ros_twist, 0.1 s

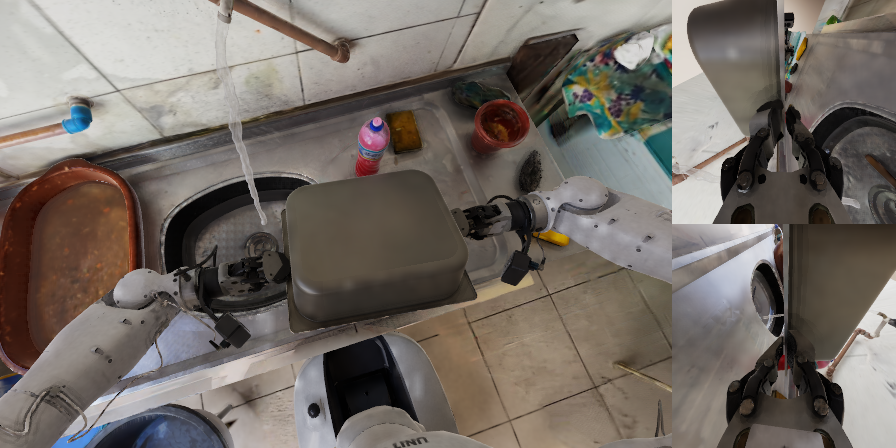R 395 -221 257, 8 99 -11, 34 8 94, 4. L 403 105 268, -6 -100 -2, -33 4 -94, 4. Camera 310 31 819, 27 -7 -96, -27 -96 0

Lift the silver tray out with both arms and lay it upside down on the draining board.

right_twist: {linear: {x: 0.030, y: -0.103, z: -0.084}, angular: {x: -0.53, y: -0.61, z: -0.05}}
right_gripper: {position: 0.000}
left_twist: {linear: {x: 0.035, y: -0.101, z: -0.097}, angular: {x: 0.24, y: -0.68, z: -0.12}}
left_gripper: {position: 0.000}
